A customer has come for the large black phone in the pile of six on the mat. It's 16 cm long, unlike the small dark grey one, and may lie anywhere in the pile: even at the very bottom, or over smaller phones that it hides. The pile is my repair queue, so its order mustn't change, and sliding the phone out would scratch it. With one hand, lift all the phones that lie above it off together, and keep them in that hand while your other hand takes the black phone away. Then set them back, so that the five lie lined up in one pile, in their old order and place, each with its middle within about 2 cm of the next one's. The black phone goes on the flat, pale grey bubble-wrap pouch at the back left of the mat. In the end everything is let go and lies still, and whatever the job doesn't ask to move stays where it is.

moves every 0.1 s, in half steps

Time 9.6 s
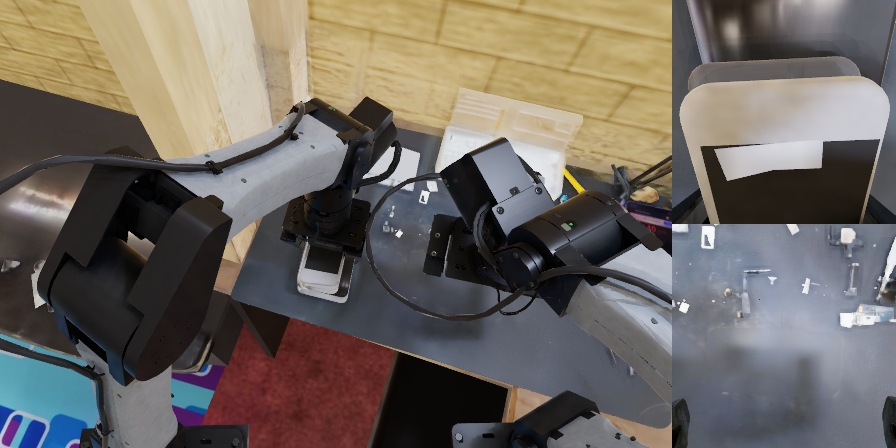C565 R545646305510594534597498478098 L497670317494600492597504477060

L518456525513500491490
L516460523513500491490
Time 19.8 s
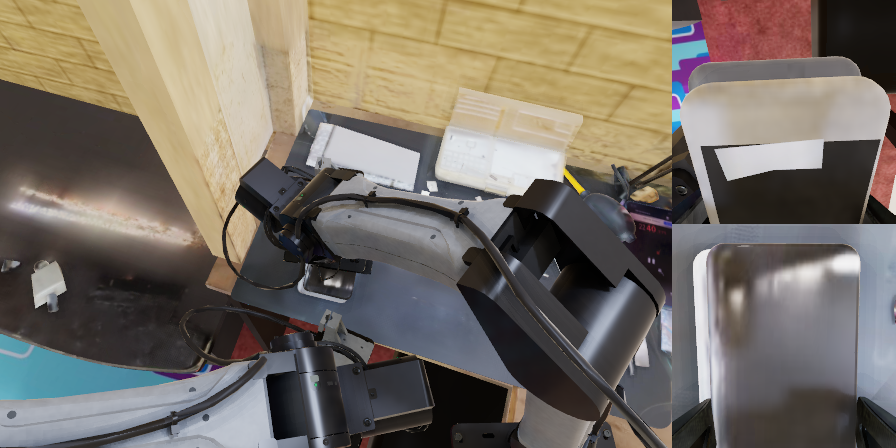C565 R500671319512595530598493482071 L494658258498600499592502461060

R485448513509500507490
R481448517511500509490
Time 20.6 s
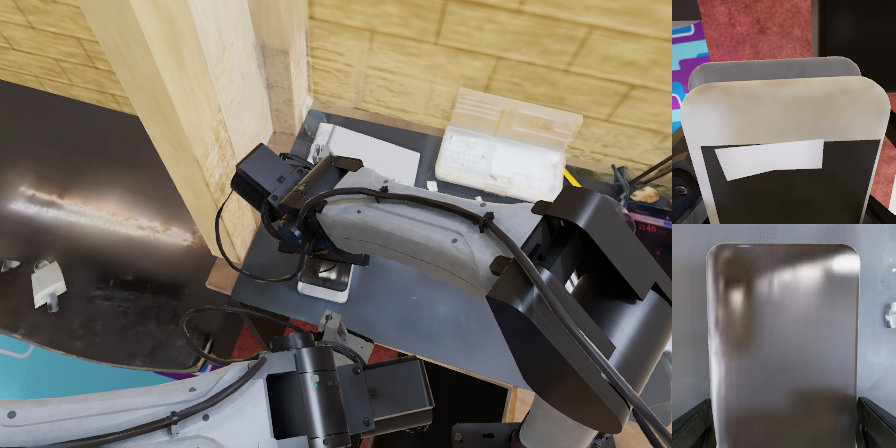C565 R498665321509594533598497482071 L494658258498600499592502461060

hold
hold
hold
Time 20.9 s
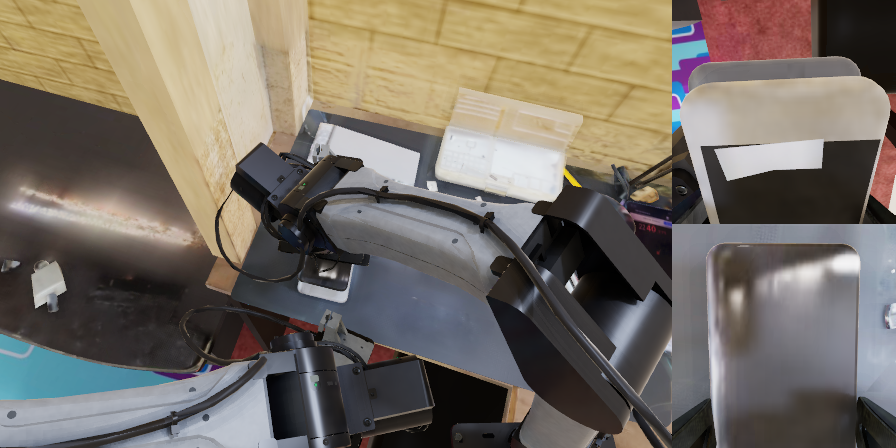C565 R499665321509594533598497482071 L494658258498600499592502461060

hold
hold
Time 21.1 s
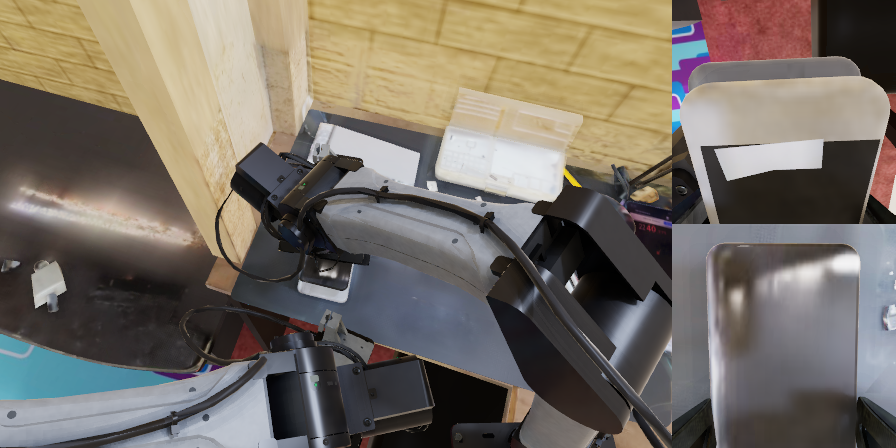C565 R499665321509594534598497482071 L494658258498600499592502461061

hold
hold
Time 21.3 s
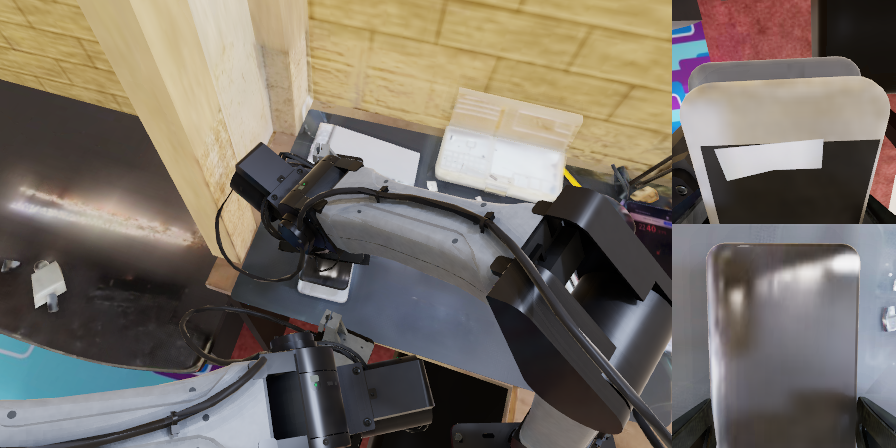C565 R499665321509594534598497482071 L494658258498600499592502461061

hold
R503500510500488498490
R505498520500476498490
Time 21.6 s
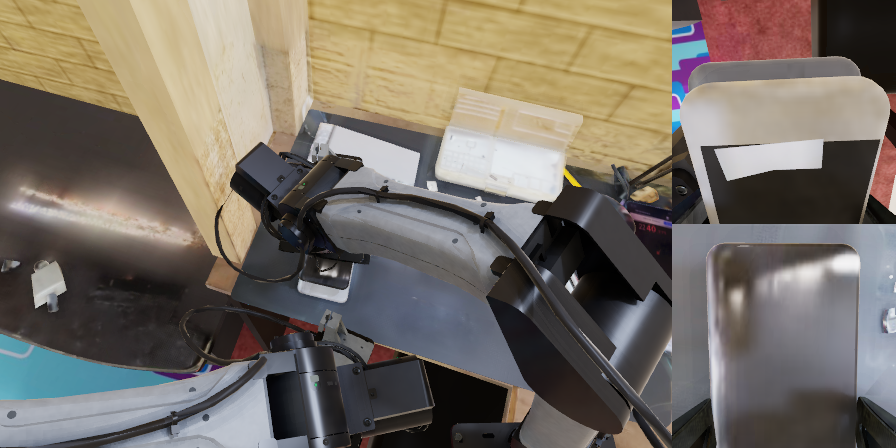C565 R499665322509593535599497484071 L494658258498600499592502461061

R508496528502462496490
R514494531500454496490
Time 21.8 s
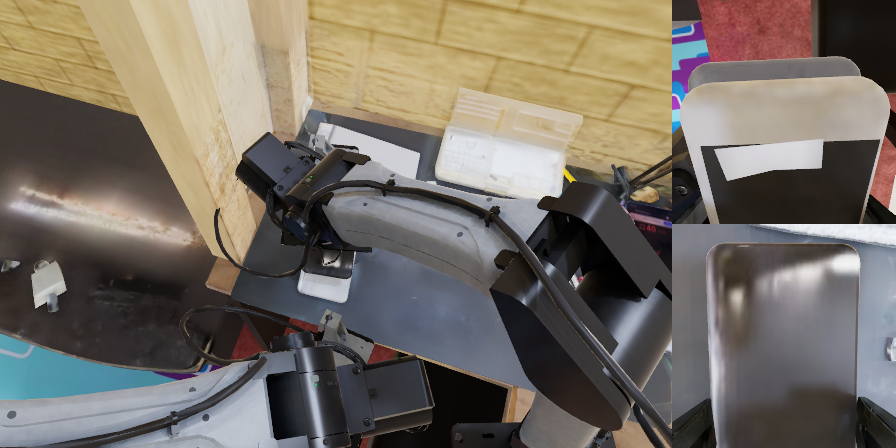C565 R499664326506593537600497492071 L494658258498600499592502461061

R518496527498446494490
R522500523495444492490
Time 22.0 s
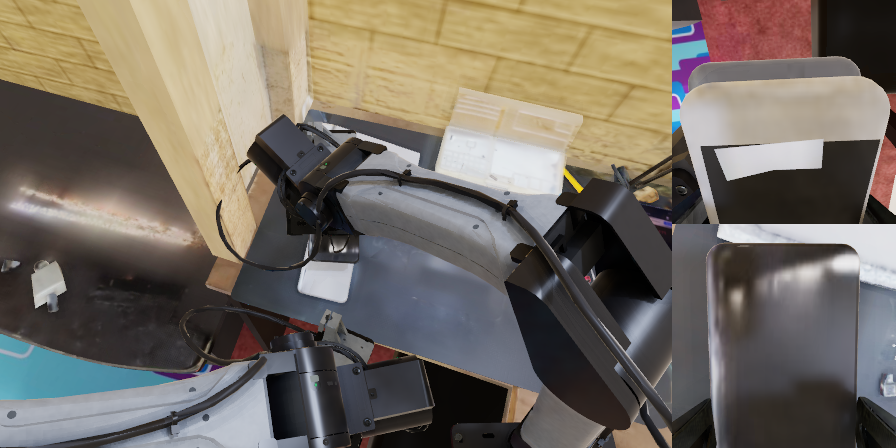C565 R500662330502592540600496503071 L494658258498600499592502461061

R521508521493442490490
R519510521493440492490
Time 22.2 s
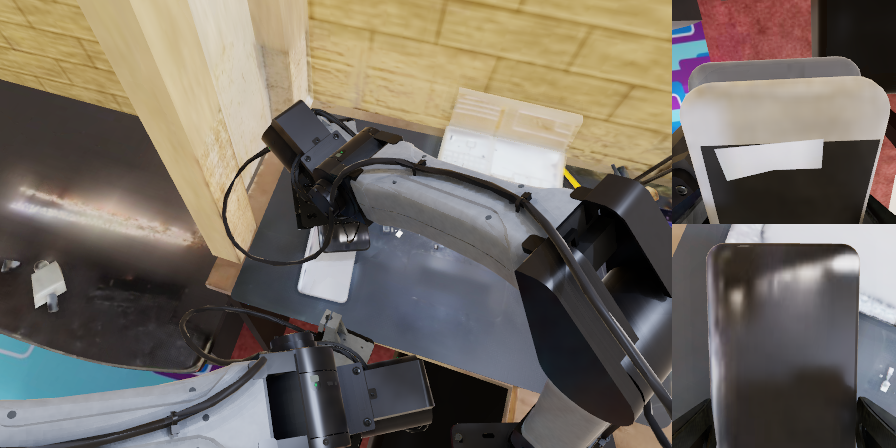C565 R501661334500592540599494515071 L494658258498600499592502461061

R516508523494440494490
R516508523494438494490
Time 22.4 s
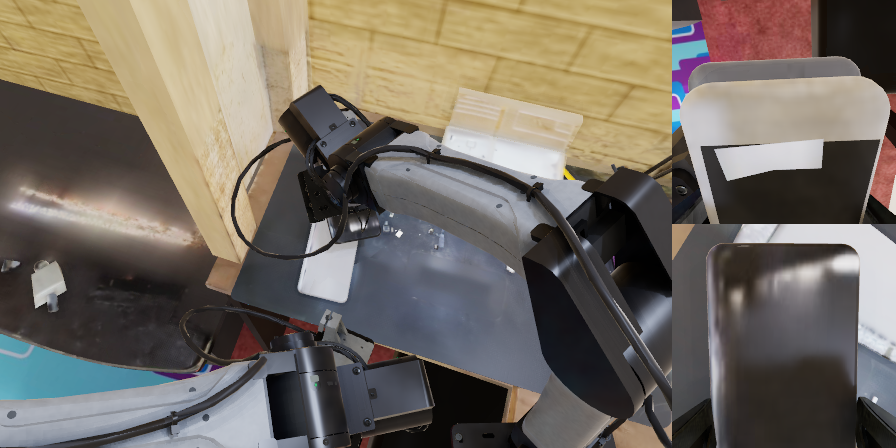C565 R503661337497592539596492528071 L494658258498600499592502461061

R512506525494438494490
R506504530496438496490
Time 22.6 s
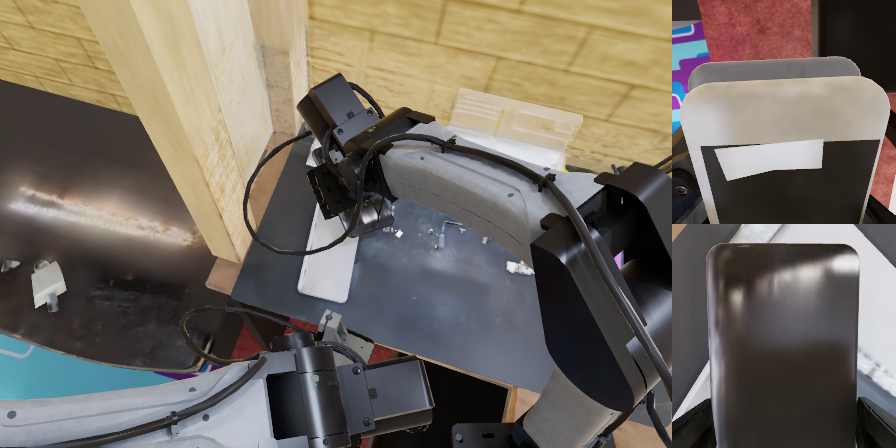C565 R506661339495592538592490537071 L494658258498600499592502461061

R501502538496438498490
R497504542496436500490
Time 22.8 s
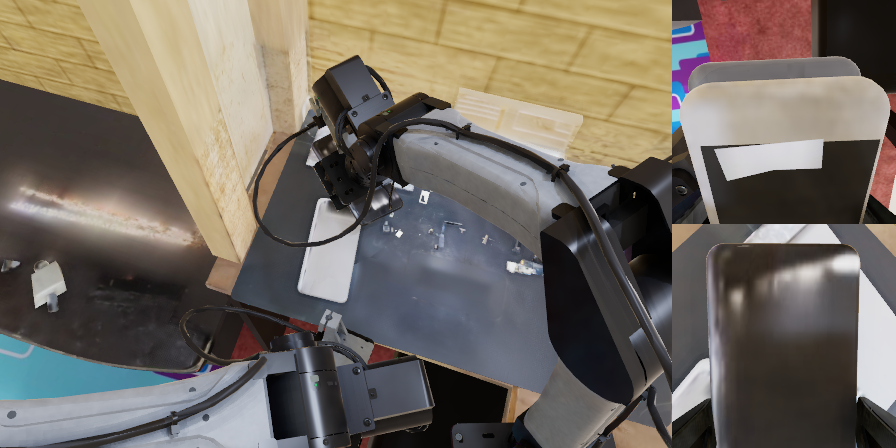C565 R507659344490592538585488551071 L494658258498600499592502461061

R499514542494436500490
R500522536494436498490
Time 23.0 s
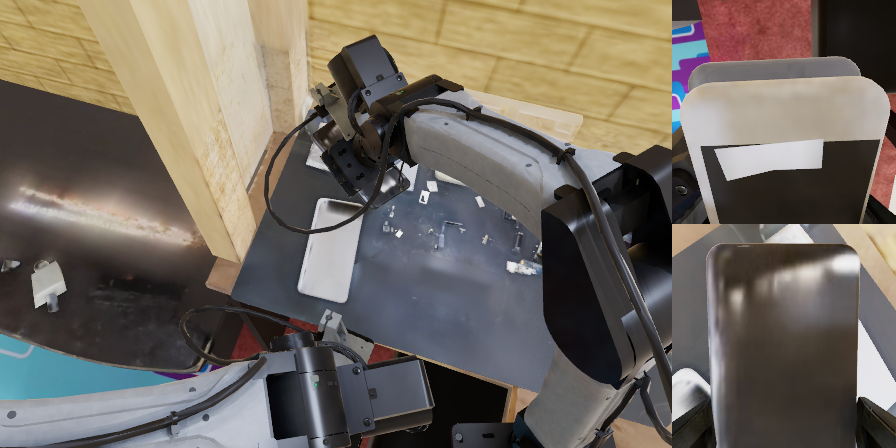C565 R509658349487592537577486562071 L494658258498600499592502461061

R498524532492436499490
R496524530492436499490
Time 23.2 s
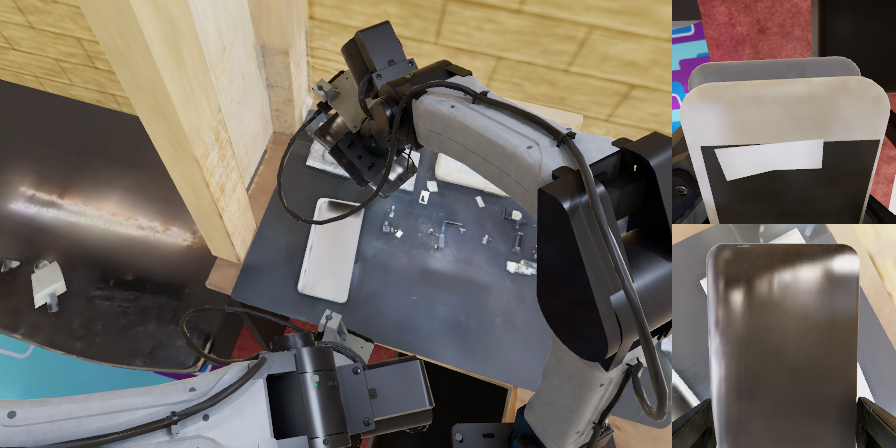C565 R510659352484592535568485572071 L494658258498600499592502461061

R494524530494436500490
R494526530494436502490
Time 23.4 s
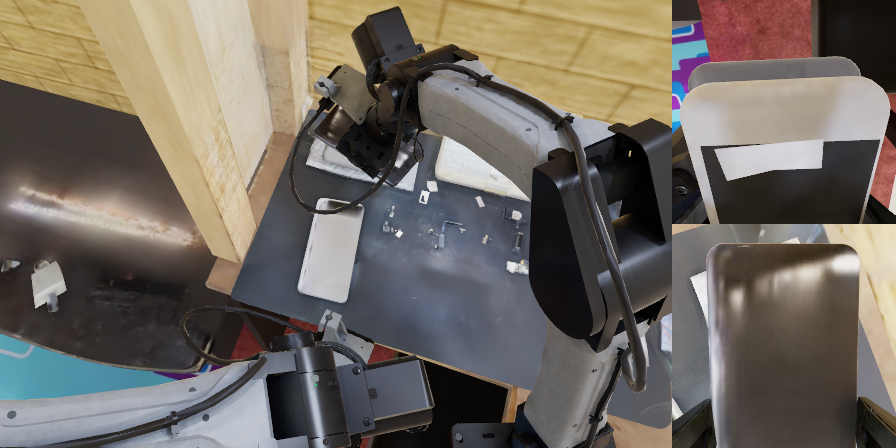C565 R511659355482593533560484578071 L494658258498600499592502461061

R493530520494440504490
R489532513494446504490
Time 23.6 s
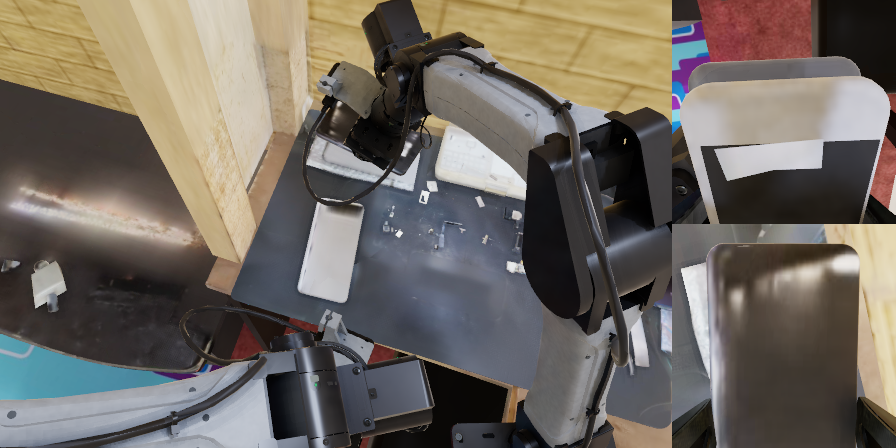C565 R513660359479593530546483587071 L494658258498600499592502461061

R486540499492460507490
R481544491493474509490
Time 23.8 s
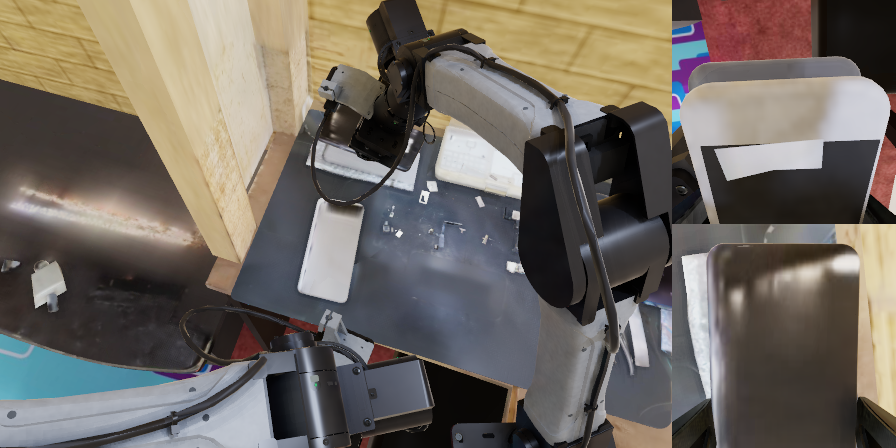C565 R513662360478593528538482591071 L494658258498600499592502461061

R481546489491484511490
R485540487491490511490
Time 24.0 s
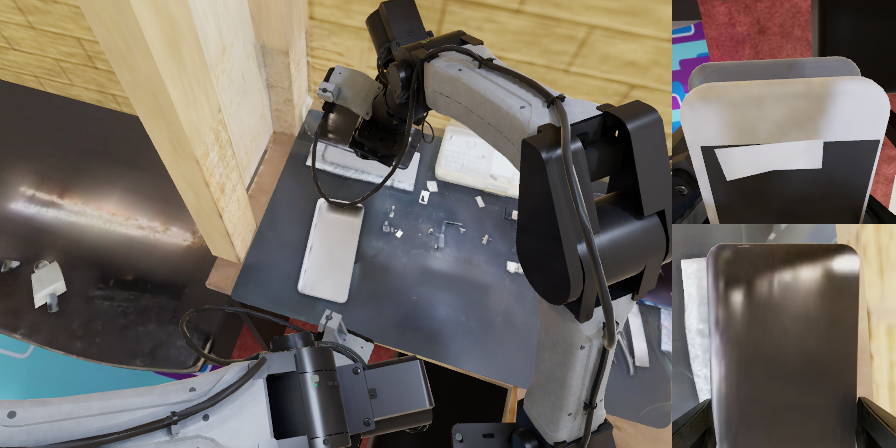C565 R512662361476593529536481591071 L494658258498600499592502461061

R489546481487492509490
R491550479487494509490
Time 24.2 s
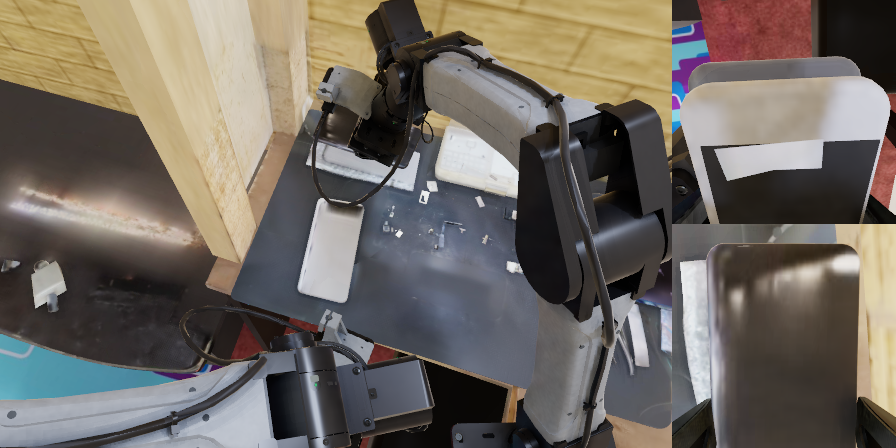C565 R512662361476592530535480591071 L494658258498600499592502461061

R490556477484496507490
R492560474484496507490
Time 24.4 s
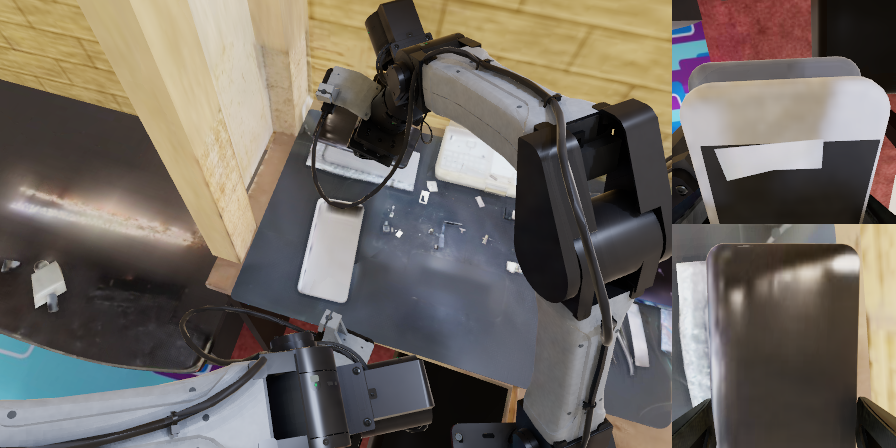C565 R511663362476592530535480591071 L494658258498600499592502461061

R492562474482496507490
R494556472482496507490
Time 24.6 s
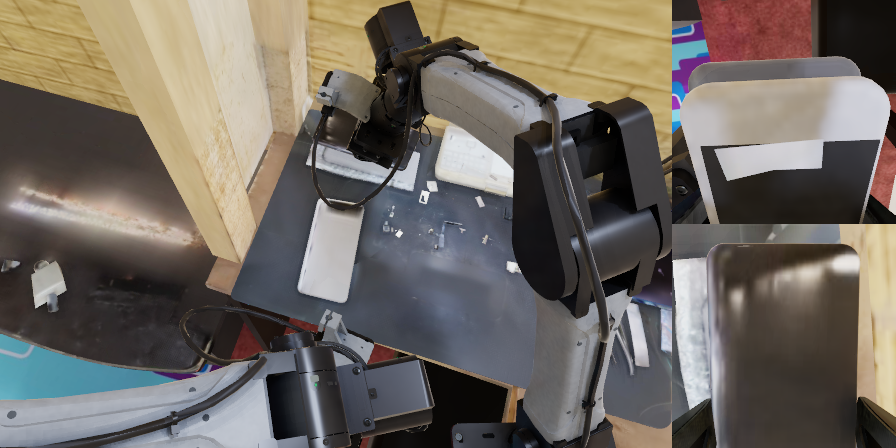C565 R511665362476592529535480592071 L494658258498600499592502461061

R494548472484496507490
R492542474487496509490
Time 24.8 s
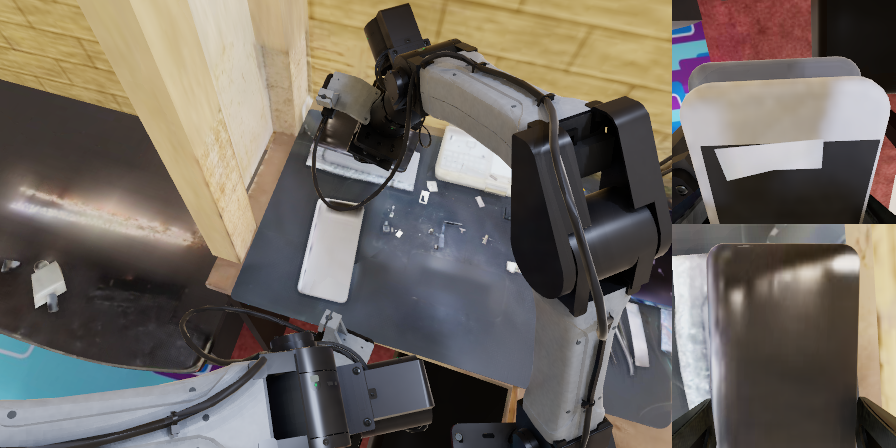C565 R512666362476593529535481592071 L494658258498600499592502461061

R492540474487496509490
R492540474485496509490
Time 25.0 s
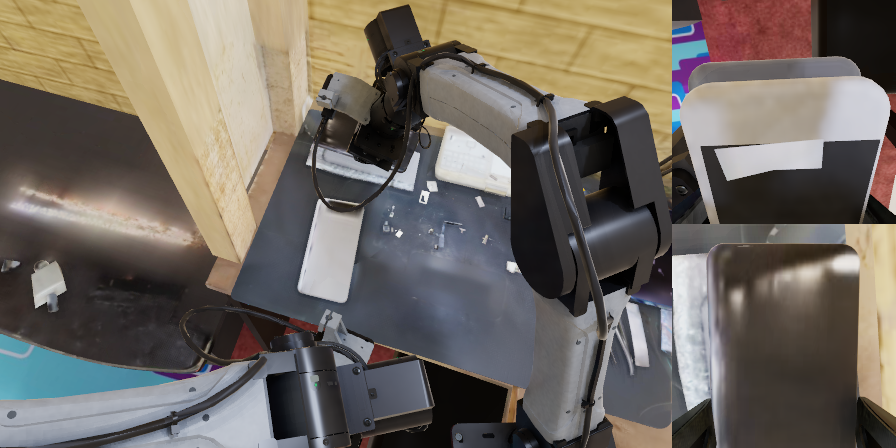C565 R511666361475593529535481592071 L494658258498600499592502461061

R492538474484496507490
R495532478486496507490
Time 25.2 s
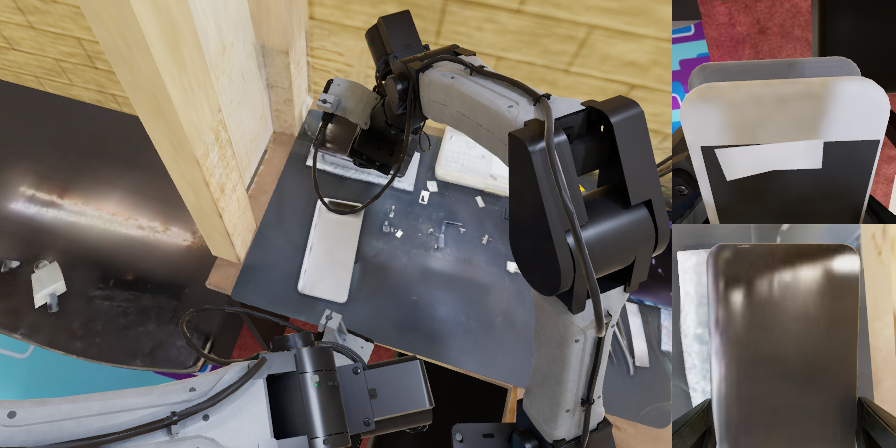C565 R511668360474593527535483592071 L494658258498600499592502461061

R495522482490498505490
R495510490494498504490
